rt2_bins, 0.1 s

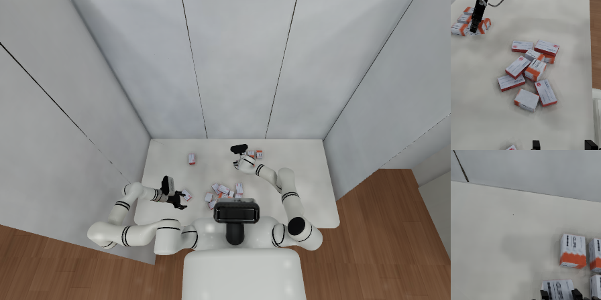R 510 -50 67, 46 8 -88, 19 -98 1, 32. L 241 267 159, 12 -53 -84, -98 -21 0, 58. Camera -159 16 1396, 50 2 -87, -1 -100 -2

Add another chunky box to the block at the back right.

0 133 123 128 130 119 118 166 128 128 128 128 128 128 0
